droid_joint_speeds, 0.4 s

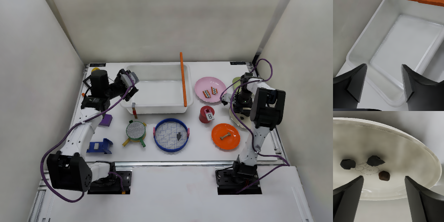R joints -11 120 84 -54 6 -93, 373 -430 25, -1 -11 -99, 99 -13 1, 68. L joints -6 69 59 -13 36 40, 362 183 276, 68 -67 -31, -73 -55 -41, 57. Camera -201 36 959, 52 0 -85, -1 -100 0

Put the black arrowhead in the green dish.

[0.13, -0.30, 0.11, -0.35, -0.06, 0.16, 0.21, 0.00, 0.00, 0.00, 0.00, 0.00, 0.00, 0.34]
